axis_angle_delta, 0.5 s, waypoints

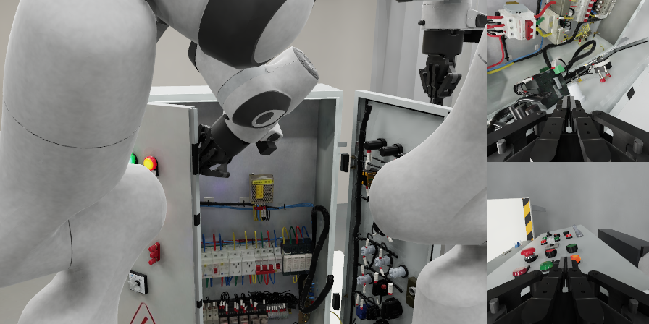R 397 -416 395, 0 0 -100, -100 1 0, 1. L 414 87 273, 46 57 -68, -68 -26 -68, 1. Camera -502 107 547, 95 -13 -27, -13 -99 0

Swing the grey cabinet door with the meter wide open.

right position: -0.1 0.3 0.0; rotation: -0.16 -0.67 0.73 0.4; gripper: 0.0
left position: -6.4 7.4 1.0; rotation: 0.14 0.93 -0.34 12.5; gripper: 0.0
